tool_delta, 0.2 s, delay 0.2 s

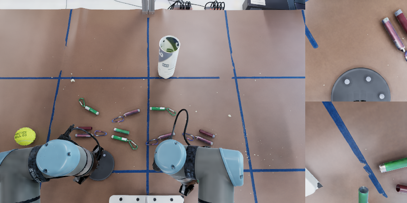R 156 749 -11, 38 91 -19, 47 -1 88, 11. L -202 747 36, 0 100 0, 50 0 86, 8. Camera 795, 1 94 35, 100 -1 0

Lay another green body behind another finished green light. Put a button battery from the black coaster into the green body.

R520498488500504499489 L492512487500500500492
